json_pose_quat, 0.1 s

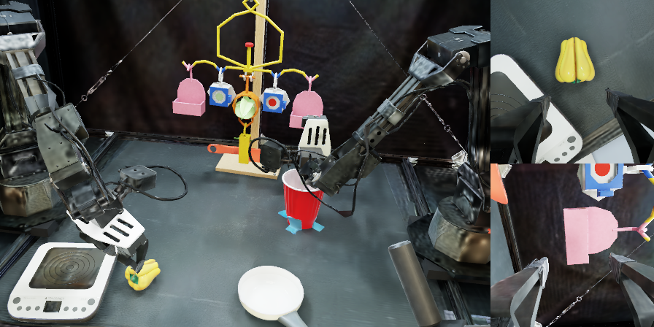R 150 -140 194, 99 16 0, 0 -1 100, 62. L -209 169 82, 33 -19 -93, -49 -87 0, 57. Camera -808 -98 618, 88 9 -47, 12 -99 4
{"right": {"position": [0.150, -0.140, 0.194], "rotation": [0.457, 0.459, 0.536, 0.541], "gripper": 0.062}, "left": {"position": [-0.209, 0.169, 0.082], "rotation": [0.050, 0.950, -0.248, 0.185], "gripper": 0.057}}

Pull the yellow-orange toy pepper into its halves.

{"right": {"position": [0.150, -0.140, 0.195], "gripper": 0.063}, "left": {"position": [-0.208, 0.170, 0.079], "rotation": [0.049, 0.949, -0.248, 0.188], "gripper": 0.058}}
